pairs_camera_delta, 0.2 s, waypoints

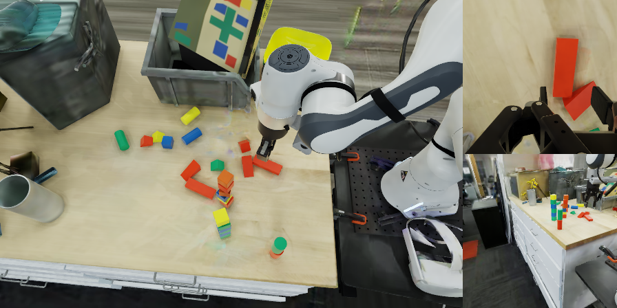R 103 -12 831, 1 46 89, -42 81 -41, 51. Camera 824, 0 -46 -89

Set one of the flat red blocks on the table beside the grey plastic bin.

position x=+5 y=+12 z=+7 rotation rx=+0.2 ry=+0.3 rz=+0.9
